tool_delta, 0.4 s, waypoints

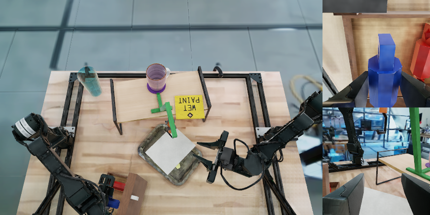R 122 834 224, -93 1 37, 37 -5 93, 41. L -213 994 60, 18 98 -4, 23 0 97, 32. Camera 1072, -1 91 43, 100 1 0

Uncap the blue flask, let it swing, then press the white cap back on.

R495495495495500502499 L500500500500500500489
